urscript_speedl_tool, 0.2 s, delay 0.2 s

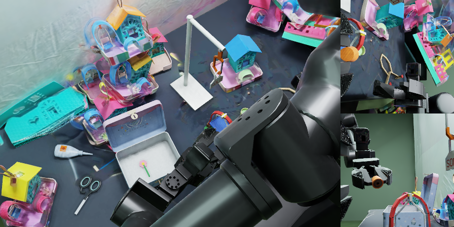R 258 924 444, -93 -14 -35, -12 99 -9, 41. L 138 932 410, 60 37 71, 72 12 -68, 22. Camera 1084, 0 89 46, 100 0 0

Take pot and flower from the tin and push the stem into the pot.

speedl(in_tool([0.000, 0.000, 0.000, 0.00, 0.00, 0.00]), a=5) # right
rq_move(124) # right
speedl(in_tool([0.034, 0.052, 0.040, 0.20, 0.46, -0.13]), a=5) # left
rq_move(208) # left
